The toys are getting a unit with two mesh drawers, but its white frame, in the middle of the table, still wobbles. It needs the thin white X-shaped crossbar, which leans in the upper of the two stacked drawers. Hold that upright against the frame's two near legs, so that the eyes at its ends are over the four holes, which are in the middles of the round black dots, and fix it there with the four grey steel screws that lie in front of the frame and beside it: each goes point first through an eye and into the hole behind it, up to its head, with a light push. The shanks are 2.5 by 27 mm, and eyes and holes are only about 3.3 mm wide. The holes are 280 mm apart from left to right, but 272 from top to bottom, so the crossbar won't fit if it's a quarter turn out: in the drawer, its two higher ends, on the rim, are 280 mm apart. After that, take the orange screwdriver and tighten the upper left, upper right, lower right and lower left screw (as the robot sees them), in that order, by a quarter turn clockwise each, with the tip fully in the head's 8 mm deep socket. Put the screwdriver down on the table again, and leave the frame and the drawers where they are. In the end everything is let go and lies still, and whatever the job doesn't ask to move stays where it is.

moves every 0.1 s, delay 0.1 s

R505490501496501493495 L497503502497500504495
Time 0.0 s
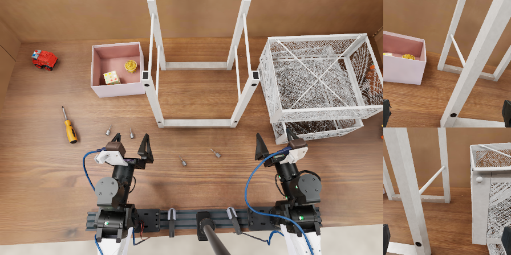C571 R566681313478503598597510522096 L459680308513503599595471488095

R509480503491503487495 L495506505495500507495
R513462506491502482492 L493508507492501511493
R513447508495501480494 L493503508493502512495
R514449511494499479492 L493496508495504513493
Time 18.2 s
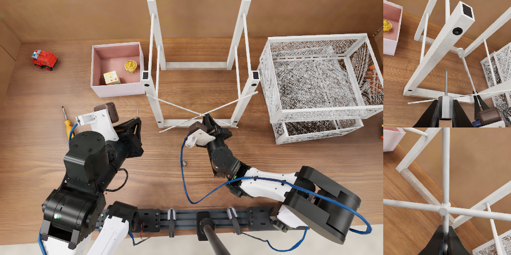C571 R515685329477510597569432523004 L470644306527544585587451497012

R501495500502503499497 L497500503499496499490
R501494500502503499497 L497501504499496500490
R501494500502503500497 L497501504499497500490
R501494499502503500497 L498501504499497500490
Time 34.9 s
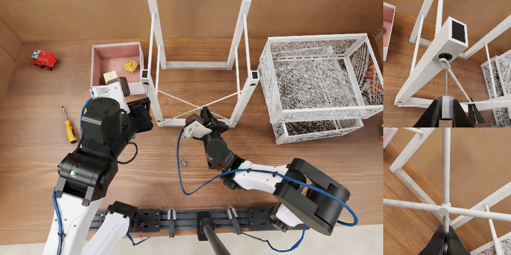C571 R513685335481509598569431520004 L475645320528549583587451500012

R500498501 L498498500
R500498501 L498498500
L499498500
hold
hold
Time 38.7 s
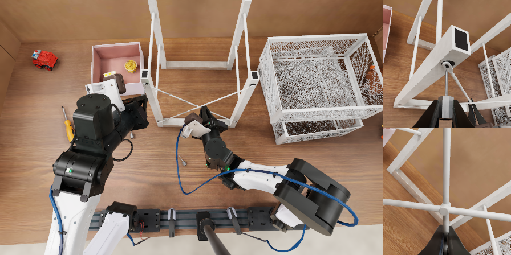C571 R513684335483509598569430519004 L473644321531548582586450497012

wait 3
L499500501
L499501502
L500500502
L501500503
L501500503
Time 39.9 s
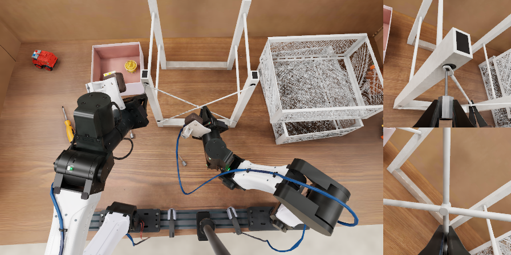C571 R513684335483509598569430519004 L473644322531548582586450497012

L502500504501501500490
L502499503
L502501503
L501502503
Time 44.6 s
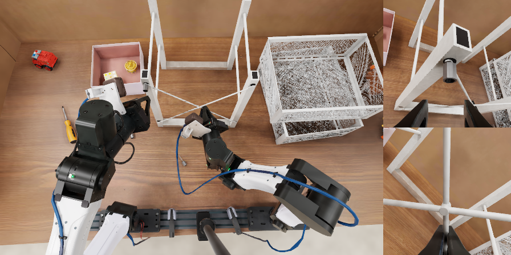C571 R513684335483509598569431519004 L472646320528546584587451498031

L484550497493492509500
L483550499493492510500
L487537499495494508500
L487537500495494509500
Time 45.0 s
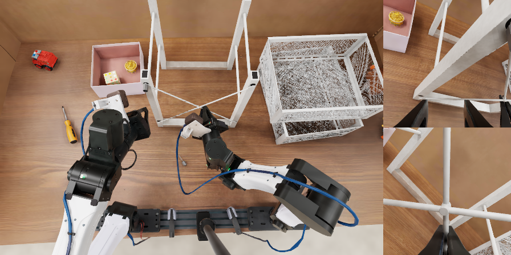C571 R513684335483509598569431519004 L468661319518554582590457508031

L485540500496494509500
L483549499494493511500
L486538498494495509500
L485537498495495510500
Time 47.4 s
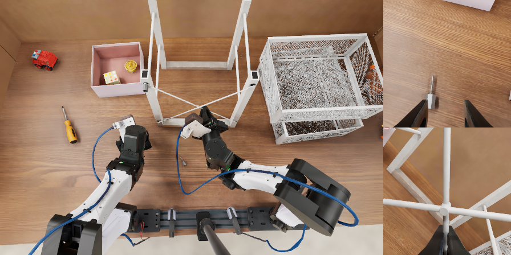C571 R513684335483509598569430519004 L451714321479566572594493534031

L490519490495498505500
L491516489495498505500
L492514489495498505500
L492511490496499504500
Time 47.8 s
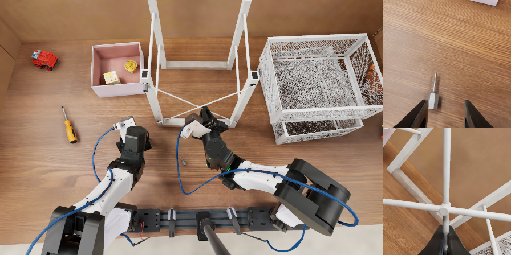C571 R513684335483509598569430519004 L450717321477567571594495535031

L493510491496499504500
L493510491496499503500
L494510491496499503500
L495508492497499503500
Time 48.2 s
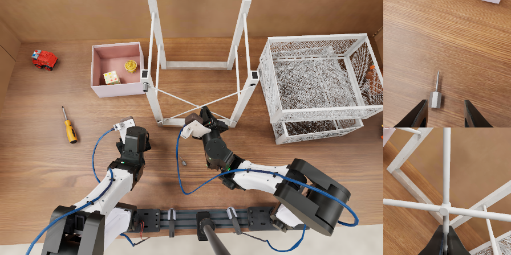C571 R513684335483509598569430519004 L450717321476567570594496535031

L496505495498499502500
L498503497
L499501499
hold
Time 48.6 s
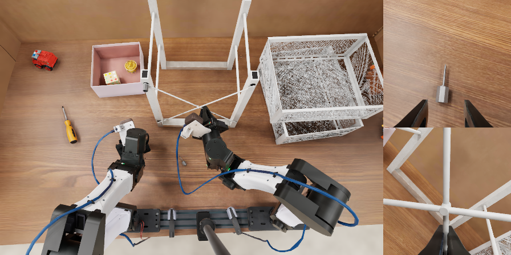C571 R513684335483509598569430519004 L448719319474568568593499536031

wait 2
L499503501500502500500
L498505502500503500500
L499507502499505500500
L501508502499506499500
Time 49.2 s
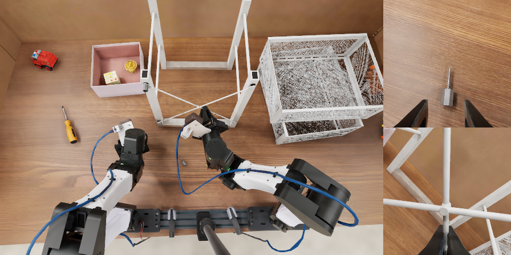C571 R513684335483509598569430519004 L447720319473568569593501536031

L503509503499507498500
L504509503499508498500
L504509503498508498500
L504509503499508498500
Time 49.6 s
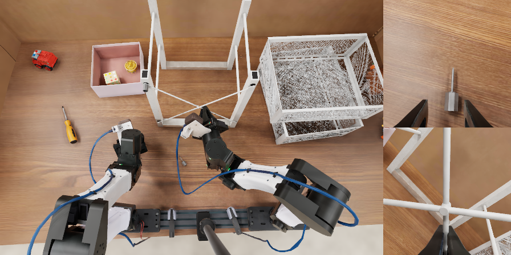C571 R513684335483509598569430519004 L445722320475568569594501533031

L505508503499507498500
L506508502499506498500
L506508503499504498500
L505507503500503497500
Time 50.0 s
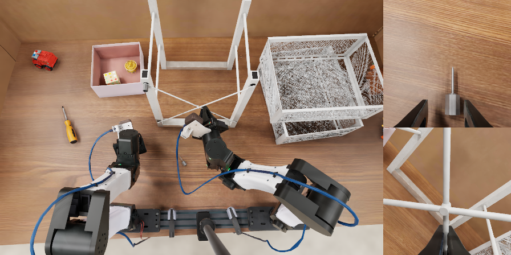C571 R513684335483509598569430519004 L445725321478568570596501529031

L504506503500503497500
L505503502500503498500
L505502501500503498500
L505501502500502498500
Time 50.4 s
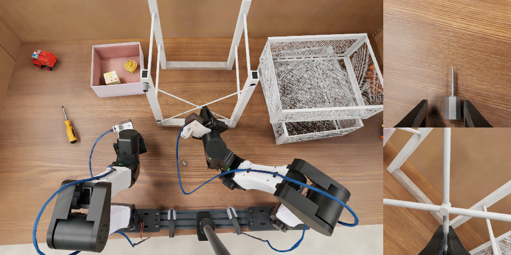C571 R513684335483509598569430519004 L445726321478568570596501529031

L506501502500502498500
L506500502500502498500
L505499502501502498500
L504499502
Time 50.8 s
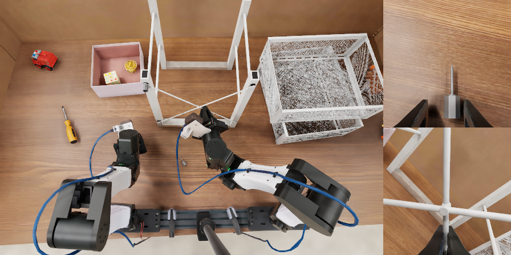C571 R513684335483509598569430519004 L445727321479569569596501528031

L503499502
hold
hold
hold
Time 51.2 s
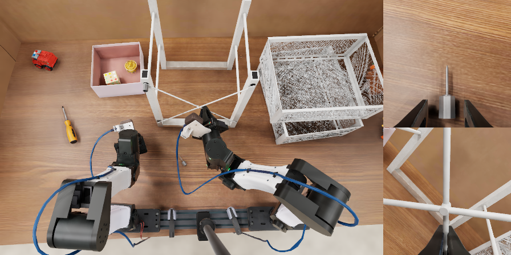C571 R513684335483509598569430519004 L446727322481569570596500527031

hold
L499500500500500500468
L499500500500500500468
L500500500500500500488
L500500500500500500488
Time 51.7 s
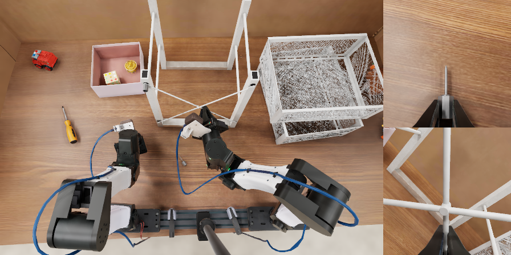C571 R513684335483509598569430519004 L446727322481569570596499527012

L500500500500500500488
L503477503501500499490
L507453506501501497490
L512431511505503495490
L519416520512504492490
L524417512512504490490
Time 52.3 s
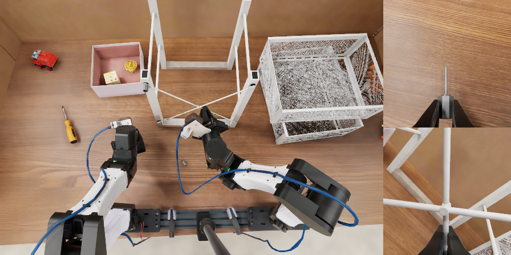C571 R513684335483509598569430519004 L447716320483572567597499525012

L527423503509505489490
L532426498508504488490
L536426496508504488490
L542430494508504488490
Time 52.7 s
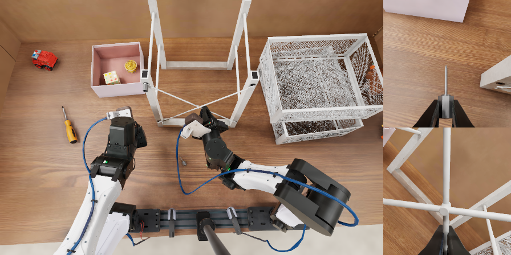C571 R513684335483509598569430519004 L454696320492570571598491520012

L544434493507503487490
L547439494506501488490
L548442495506499488490
L549447497505497489490
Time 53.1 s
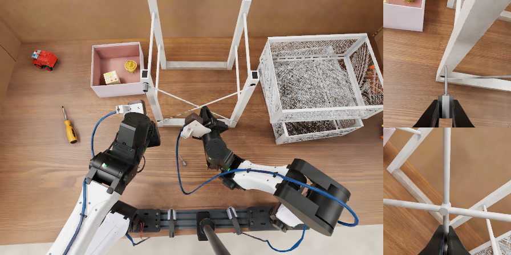C571 R513684335483509598569430519004 L473674316509567573597479507012

L548451498504496489490
L542457500503495490490
L535463501503495491490
L531467500503495492490
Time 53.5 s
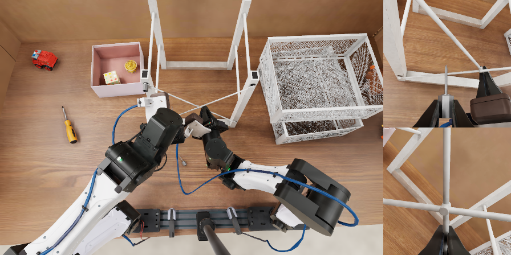C571 R513684335483509598569430519004 L492661315519565573595470503012

L520475500503495494490
L522477500503496494490
L526477500502497495490
L534474500502498494490
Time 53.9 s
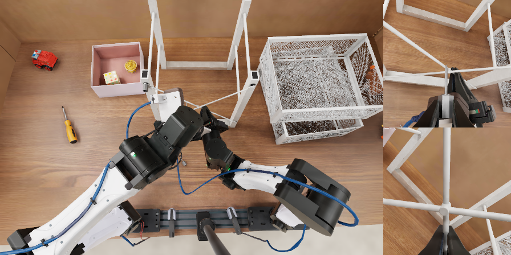C571 R513684335483509598569430519004 L502656315523564574593464502012

L523479500502497495490
L524481499502497495490
L528481498502498495490
L536479498502499495490
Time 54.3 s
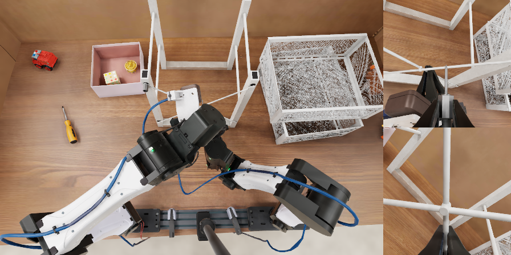C571 R513684335483509598569430519004 L511652315526563573592461501012

L525484499501498496490
L525485498501497496490
L529484496502497495490
L537483495502498494490
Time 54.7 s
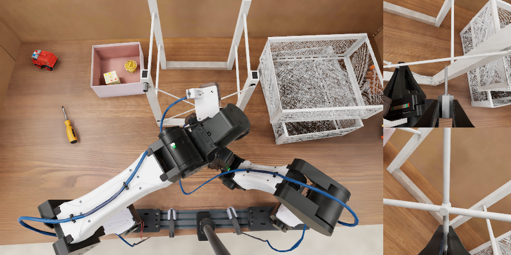C571 R513684335483509598569430519004 L524648314530562572590457499012

L526487497501498496490
L522488500501498496490
L520488501502498496490
L522488500502498496490
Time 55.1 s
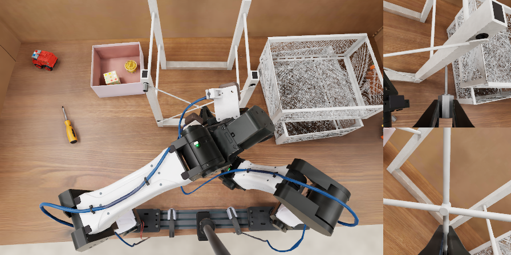C571 R513684335483509598569430519004 L535647313534561571589454498012

L520490500501498497490
L517490501502498497490
L512490501502498497490
L506491500502498498490
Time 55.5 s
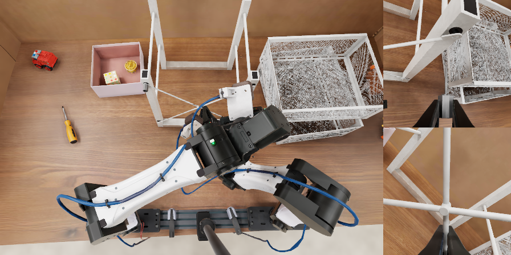C571 R513684335483509598569430519004 L542646313536561571588452497012

L503490503502498498490
L501490506502498498490
L500490508502498499490
L500491510
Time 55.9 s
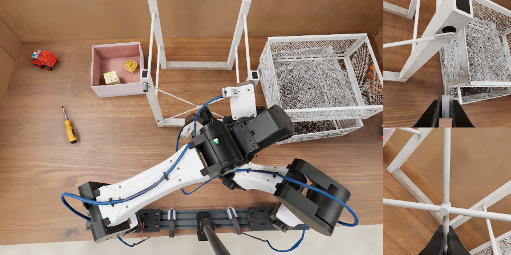C571 R513684335483509598569430519004 L544646313536561571587451497012

L500492511
L498493510
L498492506
L500491504
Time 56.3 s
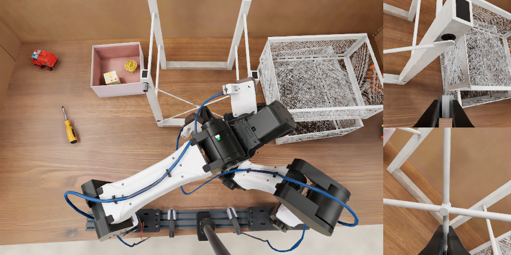C571 R513684335483509598569430519004 L544646316535561571587451498012

L500491503
L500492503
L499493503
L499494503
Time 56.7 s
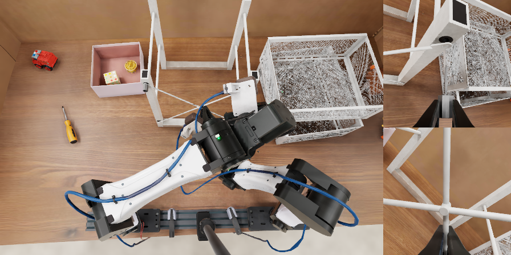C571 R513684335483509598569430519004 L544645316536560572587451498012

L499497502
L499498501
hold
hold
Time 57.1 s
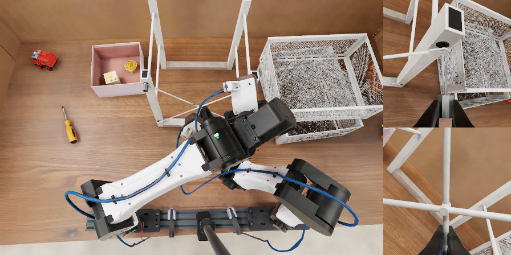C571 R513684335483509598569430519004 L544644316536559572587450497012

L498502502
L497503503
R500500500500500501497 L497503505
L499503505
L500503505
L502503505
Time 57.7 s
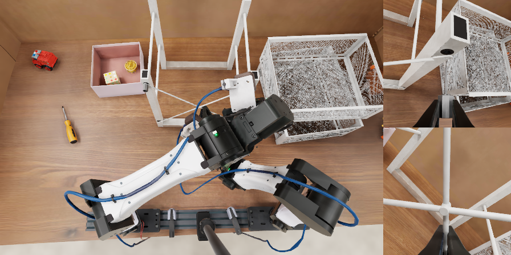C571 R513684335483509598569430519004 L543644318535559573587451498012

L502503503
L503502501
L503500499
L503500499
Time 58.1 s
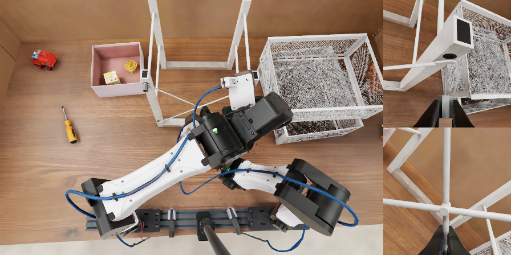C571 R513684335483509598569430519004 L543645319534559573587452498012

L503501499
L503501499
L502501499
L501502499
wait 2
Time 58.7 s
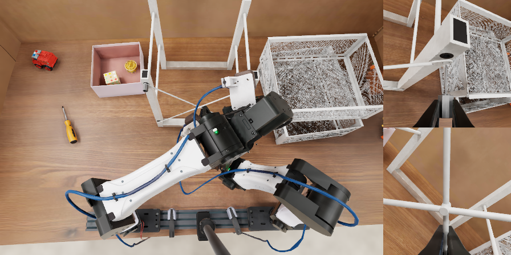C571 R513684335483509598570431518004 L543644319536559572587450498012

hold
hold
hold
L499502500
L499502500
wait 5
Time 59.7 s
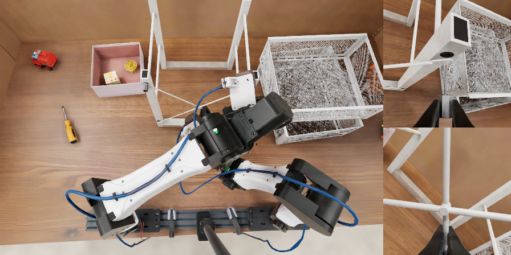C571 R513684335483509598570431519004 L543645319535559572587451498012

hold
L500499500
L499498501
L499498502
L499498502
L500498502
L500498502
L501498502
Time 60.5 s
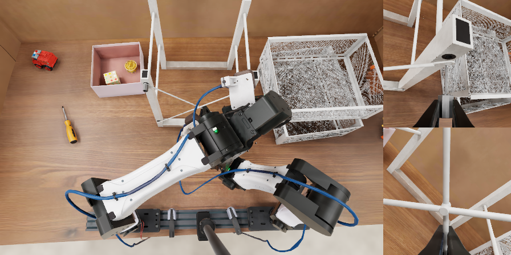C571 R513684335483509598570431519004 L543645320535560572587451498012

L501498502
L501498503
L501498504501500499490
L501498505
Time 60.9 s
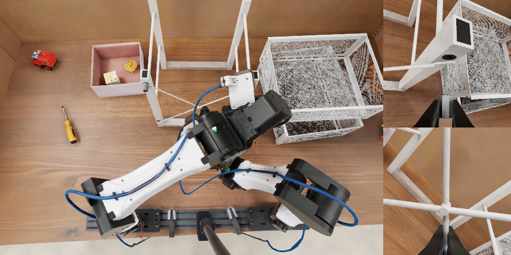C571 R513684335483509598570431519004 L543645320536559572587451498012

L501500505
L500501504
L500501504
L500501505
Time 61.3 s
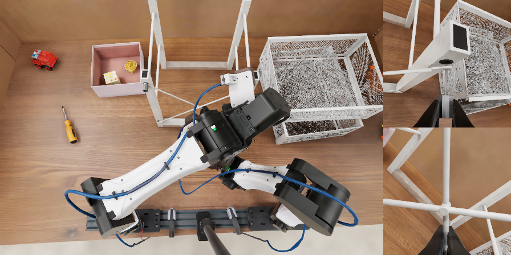C571 R513684335483509598570431519004 L543644321537559572586450497012

L500501506
L501501506
L501501506
L500500505
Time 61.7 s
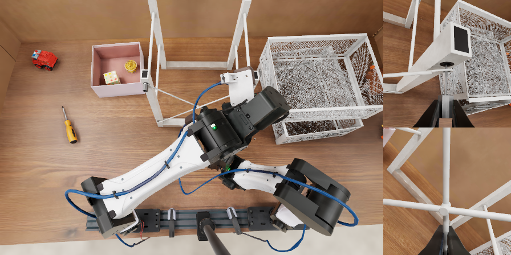C571 R513684335482509598570431519004 L543645322537559572586450497012

L500500505
L501500504
L501500504
L500500504
L500499504
L500499503
L500499503
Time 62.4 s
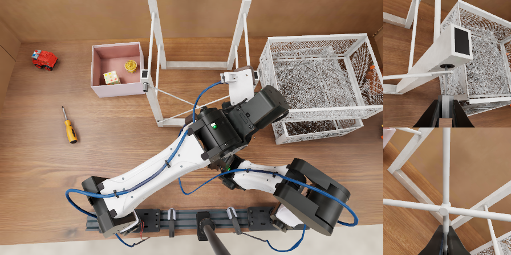C571 R513684335482509598570431519004 L543645322537559572587450497012

L500499502
hold
hold
hold
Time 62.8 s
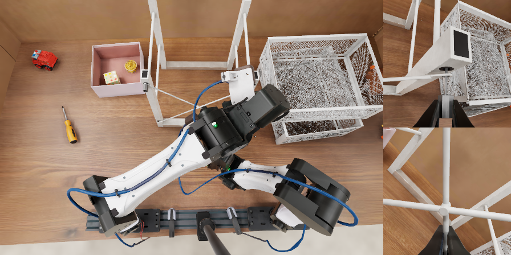C571 R513684335482509598570431519004 L544645323536559572587450497012

hold
R500500500500500500525
R500500500500500500525
R500501500500500499516
hold
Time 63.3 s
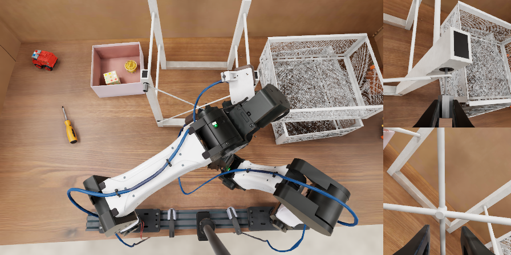C571 R513683335482508598571432518028 L544645323536559572587450497012

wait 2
R501501497
R501501494
R502501493
R504500492 L500499501
R503498490 L499499502
R502496489 L499499502
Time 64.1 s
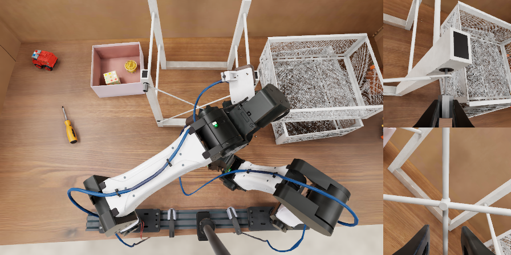C571 R514684335482509598570431519028 L544645323536559572587450497012

R503496489 L499499502
R504497489 L500499502
R504497489 L500499502
R504497489 L500499503
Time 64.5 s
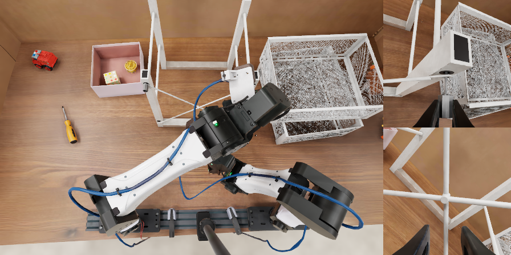C571 R514684332482508598570431519028 L544645324536559573587450498012

R504497489 L499499504
R504498489 L499499504
R503498492 L499499506
R503498495 L499499508
